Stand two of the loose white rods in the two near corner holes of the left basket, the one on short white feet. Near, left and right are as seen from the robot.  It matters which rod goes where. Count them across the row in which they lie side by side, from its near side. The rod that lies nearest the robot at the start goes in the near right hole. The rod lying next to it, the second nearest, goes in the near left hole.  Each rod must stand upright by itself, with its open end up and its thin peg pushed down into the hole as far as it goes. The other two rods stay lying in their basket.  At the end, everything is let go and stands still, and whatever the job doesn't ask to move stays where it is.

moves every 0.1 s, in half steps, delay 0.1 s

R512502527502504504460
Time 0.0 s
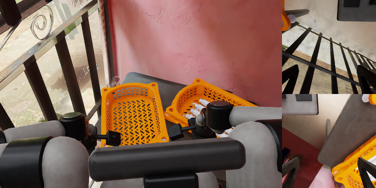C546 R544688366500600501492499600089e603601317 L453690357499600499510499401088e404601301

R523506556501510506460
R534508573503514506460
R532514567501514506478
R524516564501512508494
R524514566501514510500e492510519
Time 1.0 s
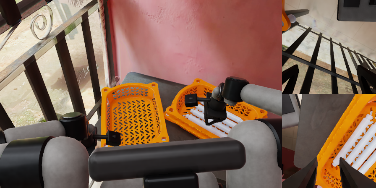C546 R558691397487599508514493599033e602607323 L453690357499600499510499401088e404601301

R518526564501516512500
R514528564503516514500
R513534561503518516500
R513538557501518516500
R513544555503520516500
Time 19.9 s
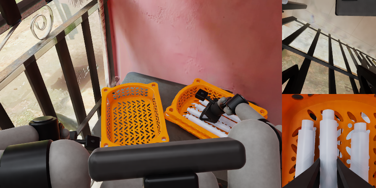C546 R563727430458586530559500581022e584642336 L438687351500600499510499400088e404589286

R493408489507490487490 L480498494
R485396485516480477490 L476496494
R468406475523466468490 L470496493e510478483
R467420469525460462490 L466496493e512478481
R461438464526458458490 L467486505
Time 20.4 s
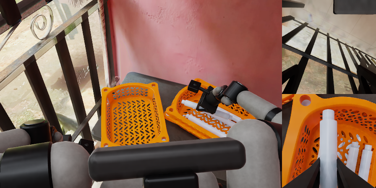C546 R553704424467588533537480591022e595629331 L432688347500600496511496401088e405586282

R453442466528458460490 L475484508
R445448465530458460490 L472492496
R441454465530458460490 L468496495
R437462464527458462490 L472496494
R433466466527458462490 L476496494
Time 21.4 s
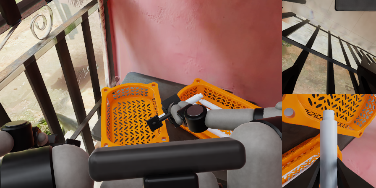C546 R521690405490581558446446565022e592614333 L425685347500600499509499400088e406583276

R410486468529456464490 L496500500
R408490470529456464490 L496500500
R408494472529454462490 L496500500
R406496474529454462490 L496500500
R406496474531454465490 L496500500
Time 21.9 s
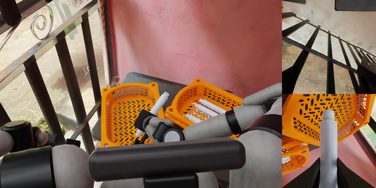C546 R499690395488569571412459524022e576611343 L425685347500600499509499400088e406583276

R404502475529454464490
R404506475527454464490
R410508478527458466490
R417510481525460470490
R437512486518468476490
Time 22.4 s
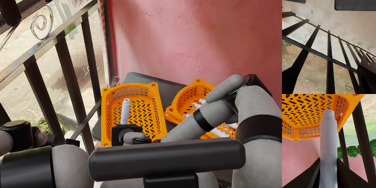C546 R475693389477556580403490479022e555609350 L425685347500600499510499400088e406583276

R450506494516476481490
R468508499511484487490
R476512502507490491490e488516503
R486512505503496494490e500522502
R492514505
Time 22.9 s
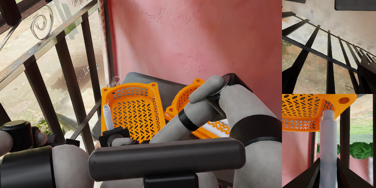C546 R467695389472552581406503466022e547610351 L425685347500600499510499400088e406583276

R495508506
R497506506
R494502499
R496500500
hold
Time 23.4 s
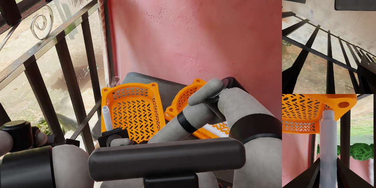C546 R467696390473552581406503466022e547612351 L425685347500600499510499400088e406583276

R496498500
hold
R492500505
R483502511
R475502514
R471504513
R475504508
R481508506
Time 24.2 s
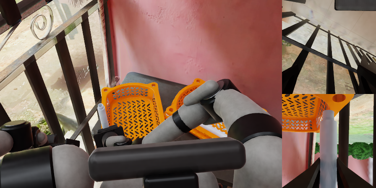C546 R462696393473551581406503466022e544614351 L425685347500600499510499400088e406583276

R484508505
R488506505
R492506499
R497510494
R499510492
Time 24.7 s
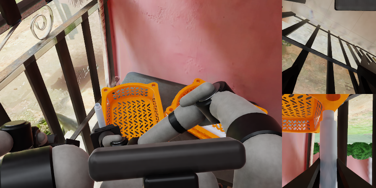C546 R459698394472551581406503466022e542616351 L425685347500600499510499400088e406583276

R499510492
R500508496
R500510496
R502510496
R502508496
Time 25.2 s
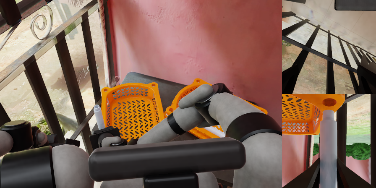C546 R459699393472552581406503466022e542617351 L425685347500600499510499400088e406583276

R502506496
Re506508501
Re506508501
R504502498
R504498502
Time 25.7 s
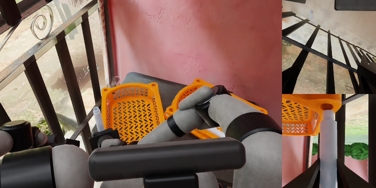C546 R458700392472552581406502465022e542618351 L425685347500600499510499400088e406583276

R504498504
R506500505
R504500504
R504498504
R504500502
R504500504
R504498504
hold
R504502502
R506504503
R504506502
R504506502
R504506502
R502504500
R504504500
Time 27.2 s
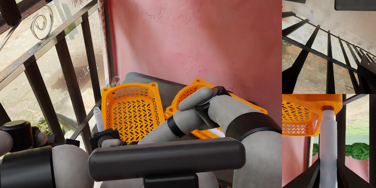C546 R459701392472552581406502466022e542619351 L425685347500600499510499400088e406583276

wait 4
R500502500
R500504500
hold
R500506500
R500506500
R500508498
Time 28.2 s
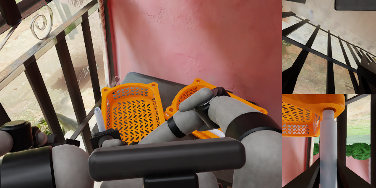C546 R459702393473552581406503467022e542620351 L425685347500600499510499400088e406583276

R500508496
R500508496
R500508496
R502506496
R502506496
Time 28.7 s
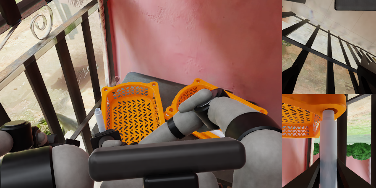C546 R459703393473552581406503467022e542621351 L425685347500600499510499400088e406583276

R502506496
R502506496
R502506496
R502506496
R502504498
R502504498
R502504498
R502504498
R502504498
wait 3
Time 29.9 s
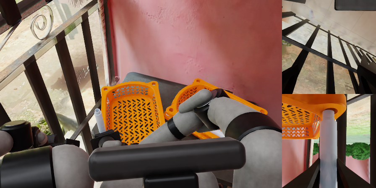C546 R459703393472552581406503466022e542621351 L425685347500600499510499400088e406583276

R500500498
R498500498
R496500498
R496500498
R494500497
R496498498
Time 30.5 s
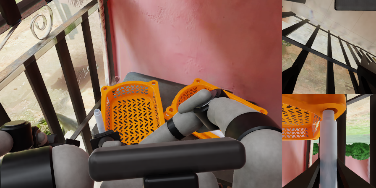C546 R459704392472552581406503466022e542621351 L425685347500600499510499400088e406583276

R496498498
R498498498
R498498498
R496496500
R496492502
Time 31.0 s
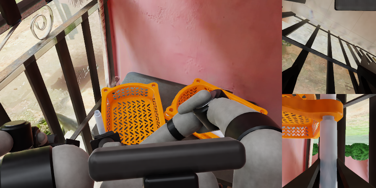C546 R459704392472552581406503466022e541622351 L425685347500600499510499400088e406583276

R496492502
R496492502
R496492504
R496492504
R496492504
R496492502
R496492502
R498494504
R498498504
R498500502
R494502499
R494504499
R494504499
R494502497
R494500497
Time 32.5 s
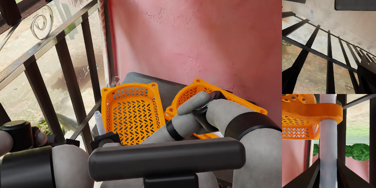C546 R459706392473553581406503466022e541623351 L425685347500600499510499400088e406583276

R496500498
R496498500
R496498500
R496498500
R498498500
R498496500
R498496500
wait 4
R498498502502498500529
R498498502502498500529
R498498500500500502526
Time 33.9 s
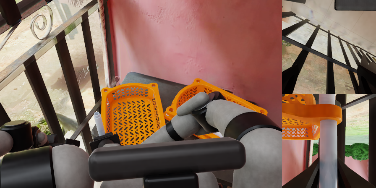C546 R458706391472552581406503466044e541623350 L425685347500600499510499400088e406583276

R498498500500500502507
hold
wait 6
R503494492
R506488480
R513478461
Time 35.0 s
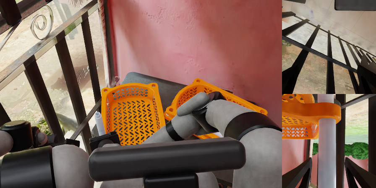C546 R457705389471552580406502465050e542622351 L425685347500600499510499400088e406583276

R522468454
R543466470493514507500
R557470487486526519500
R582474509480538526500e579504495
R592474522477544532500e589504490
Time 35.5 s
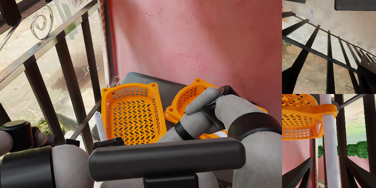C546 R465698381474554580404491475050e549619350 L425685347500600499510499400088e406583276

R599478533475548534500
R602486531471548534500
R595484535473546536500
R593486534475544536500
R598494533473546534500
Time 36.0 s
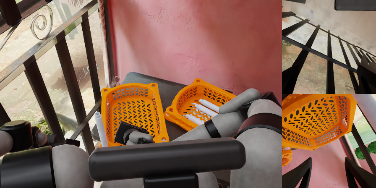C546 R487691388485565575410460517050e570619346 L425685347500600499510499400088e406583276

R599494535471546536500
R595494537473546536500
R596500533473544534500
R594508528471544534500
R594506532473544536500
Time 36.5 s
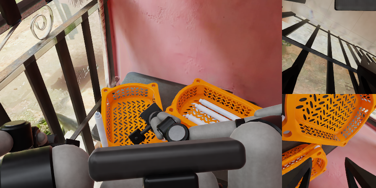C546 R509688398490577563442444559050e588621336 L425685347500600499510499400088e406583276

R590510530473542536500
R586516526471540536500
R586522528471540536500
R586522532473542536500
R582528531473542536500
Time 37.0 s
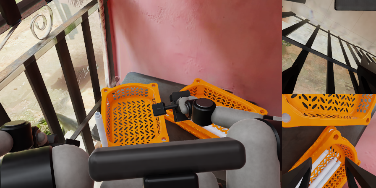C546 R530688408484586549488449585050e599625327 L425685347500600499510499400088e406583276

R584534531473544536500
R578542531473542538500
R572546530473540538500
R562558528473542538500e492534501
R550566526475542538500
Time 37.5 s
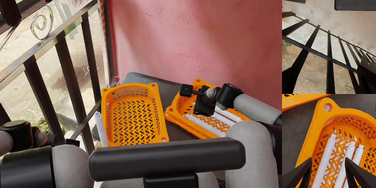C546 R553697417474589537535473590050e601631323 L425685347500600499510499400088e406583276

R526566520479538536500
R517566516481534534500
R503562508488518523500
R497560506495506512500
R492540503
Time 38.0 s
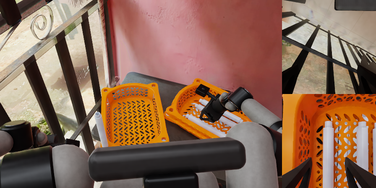C546 R561713421463587532562498578050e596641325 L425685347500600499510499400088e406583276

R490524503
R494508503
R494502503
R494500501
R494498501
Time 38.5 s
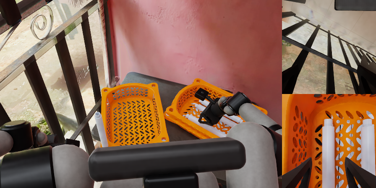C546 R561718421462587532563499578050e594644325 L425685347500600499510499400088e406583276

R494498501
R494498501
R496498502
R496498502
R494498501
R494498501
R496498502
R496498502
R494498501
R496500500
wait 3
R496498502
R502512498500500500483
R508522495500502500483
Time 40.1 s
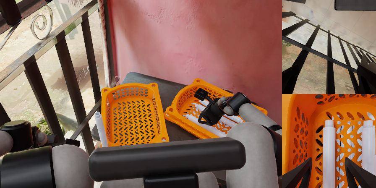C546 R560718421461587532562499578046e594644325 L425685347500600499510499400088e406583276

R509528493500502500491
R506526497
R502522504
R501520506
R500520504
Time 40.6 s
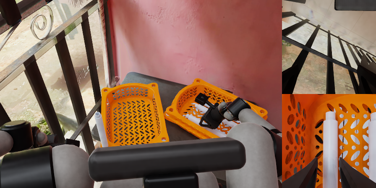C546 R561725420461587531562500578032e593647325 L425685347500600499510499400088e406583276

R500512504
R500510504
R502508504
R502510502
R502510502
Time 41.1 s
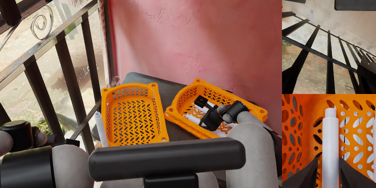C546 R561728420461587531562500578032e591648325 L425685347500600499510499400088e406583276

R502510504
R502510504
R500504504
R500500504
hold
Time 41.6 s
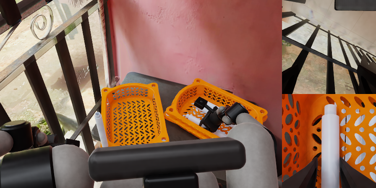C546 R561730420461587531562500578032e590649326 L425685347500600499510499400088e406583276

hold
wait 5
R502500500500500500468
R502500500500500500468
R502500500500500500477
R502500500500500500477
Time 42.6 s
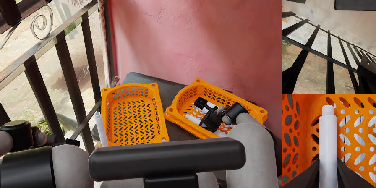C546 R561730421461586532563500578024e591649325 L425685347500600499510499400088e406583276

R500500500500500500477
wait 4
R500488500
R500478500
R498452498
R503432494
R503416492505490488490
R503408492512480479490
R501422490517470467490
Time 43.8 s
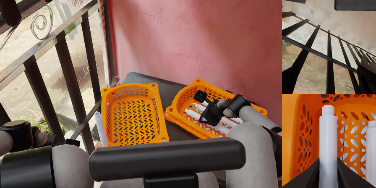C546 R559716420462587532558496581024e596643324 L425685347500600499510499400088e406583276

R501446484519464462490
R500456482520460458490
R497454484522458458490
R489448485524456460490
R489446485524456460490
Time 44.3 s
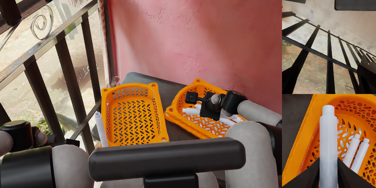C546 R557701416481590540517463591024e602628322 L425685347500600499510499400088e406583276

R488454477522458460490
R484460473519458462490
R480464472521458462490
R478464472522458460490
R475472468520458460490
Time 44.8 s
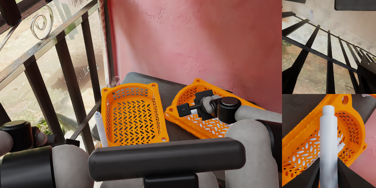C546 R552692411494585552472448581024e605619319 L425685347500600499510499400088e406583276

R473474467521460462490
R471480467521460462490
R467486465520458460490
R467490467520458460490e494476499
R467492469521460462490e492476501
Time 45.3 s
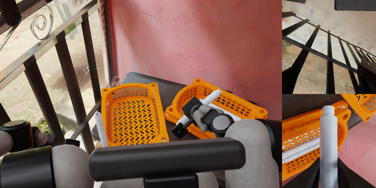C546 R543687402499575567429453552024e605615317 L425685347500600499510499400088e406583276

R462492473523458462490
R460496476524458460490
R458508474522458460490
R458516474520458460490
R462516481519462466490
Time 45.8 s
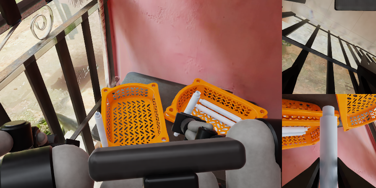C546 R532688395494559580402480508024e603613318 L425685347500600499510499400088e406583276

R465514487519466470490
R475514492514474475490
R478514494510480479490
R484512501507486487490e484498519
R486512503505490490490e484498521
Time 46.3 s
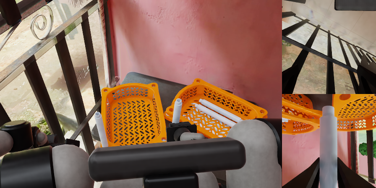C546 R526691393487552585401500485024e601615321 L425685347500600499510499400088e406583276

R489508507502496496490
R487504511
R493506507
R497502508
hold
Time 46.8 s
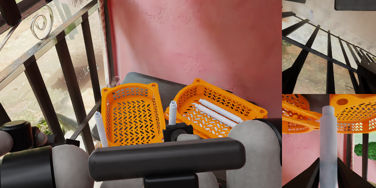C546 R524694394486551585402503482024e598616324 L425685347500600499510499400088e406583276

Re495494506
Re495494506
hold
hold
R496502504
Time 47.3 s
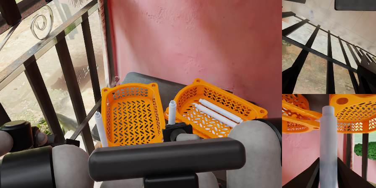C546 R523694394486551585402503482024e598616325 L425685347500600499510499400088e406583276

R491504509
R482504519
R480504520
R482500521
R485504513
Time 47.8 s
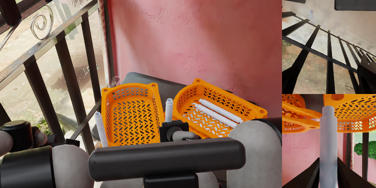C546 R520694398486550585402502482024e596618328 L425685347500600499510499400088e406583276

R491506513
R493504511e487498513
R496508500e491498509
R497504494
R497502494
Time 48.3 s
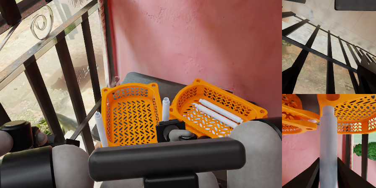C546 R518696399486551585402503482024e594619330 L425685347500600499510499400088e406583276

R497506492
R497506494
R497506494
R499506494
R501508494
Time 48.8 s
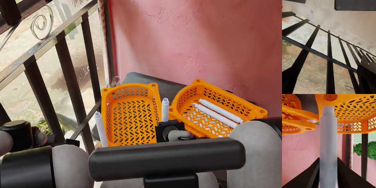C546 R518696399486551585402503482024e593619330 L425685347500600499510499400088e406583276

R500504496
R500504496e496496504
R500502496e496494504
hold
R500496504
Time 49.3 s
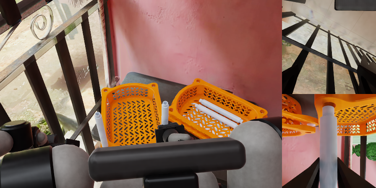C546 R517698397486551585402503482024e593619330 L425685347500600499510499400088e406583276

R500498504
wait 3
R502502502
R502504500
R500508500
R498506500
R498508500
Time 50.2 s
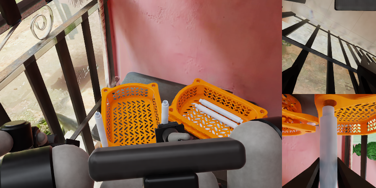C546 R517698398486551585402503482024e592620331 L425685347500600499510499400088e406583276

R498510498
R500512498
R498510498
R498504498
Re495496506
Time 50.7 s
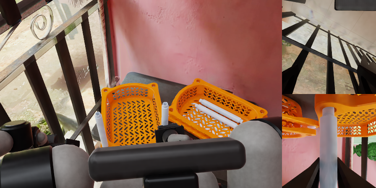C546 R518700398487551585402503483024e592621331 L425685347500600499510499400088e406583276

Re495494506
hold
hold
hold
hold
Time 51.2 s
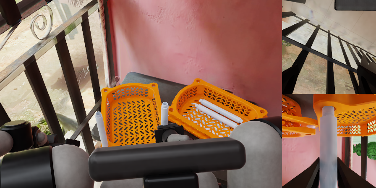C546 R517700398486551585402503482024e591620332 L425685347500600499510499400088e406583276

R498506498
R498512500
R498510498
R498508498
R496508496
R498510496
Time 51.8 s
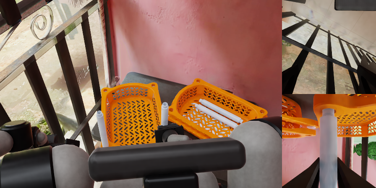C546 R517701398487551585402503483024e591621332 L425685347500600499510499400088e406583276

R496508496
R498506496
R496504496
R498504498e493496505
R498504498e493496505
